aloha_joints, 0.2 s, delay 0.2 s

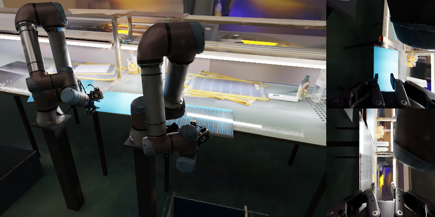R joints -57 -66 139 -73 -61 -89, 98 -548 77, 100 7 0, 0 0 100, 45. L joints -44 -105 148 -87 -59 -63, 139 56 75, 81 8 -59, 58 5 81, 35. Camera -898 -696 743, 83 26 -50, 31 -95 0
[-0.775, -1.828, 2.590, -1.510, -1.036, -1.105, 0.40, -0.996, -1.153, 2.430, -1.269, -1.072, -1.559, 0.51]

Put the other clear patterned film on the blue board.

[-0.663, -1.822, 2.494, -1.459, -1.064, -1.180, 0.51, -0.988, -0.948, 2.426, -1.471, -1.065, -1.560, 0.52]
